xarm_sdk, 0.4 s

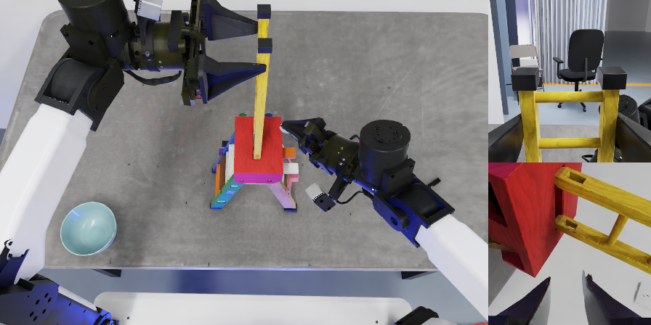R 334 -60 276, 63 69 -34, -2 46 89, 22. L 328 6 484, 1 -100 -1, -100 -1 3, 61. Camera 13 15 839, 41 1 -91, 2 -100 0
right.set_servo_cartesian([334.1, -60.1, 276.1, 111.2, 17.6, 144.4])
right.set_gripper_position(211)
left.set_servo_cartesian([328.0, 6.4, 484.2, 103.4, -88.5, -13.0])
left.set_gripper_position(587)

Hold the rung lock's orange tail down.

right.set_servo_cartesian([334.2, -60.2, 276.2, 111.2, 17.6, 144.4])
right.set_gripper_position(215)
left.set_servo_cartesian([321.4, 8.9, 479.5, -78.0, -89.7, -192.5])
left.set_gripper_position(194)
